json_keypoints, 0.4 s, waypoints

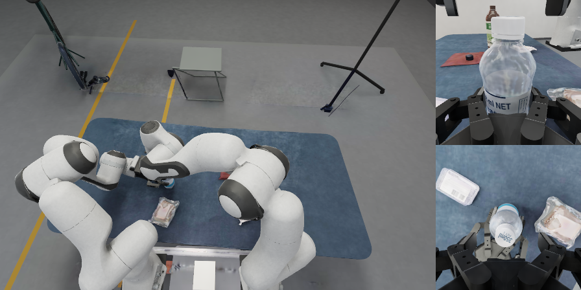R 402 200 171, 0 1 -100, -99 -17 0, 85. L 404 196 72, -18 -95 -25, -98 19 0, 51. Camera -115 -35 1162, 56 -2 -83, 1 -100 3
{"right": {"points": [402.2, 199.2, 290.7, 453.5, 209.2, 170.7, 350.2, 191.7, 170.8]}, "left": {"points": [425.9, 310.1, 101.5, 369.5, 202.5, 71.8, 439.0, 189.4, 71.6]}}

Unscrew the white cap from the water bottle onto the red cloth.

{"right": {"points": [405.5, 200.5, 289.4, 456.8, 209.2, 169.3, 353.7, 192.1, 169.5]}, "left": {"points": [426.3, 310.1, 101.2, 379.6, 200.7, 71.8, 428.9, 191.2, 71.6]}}
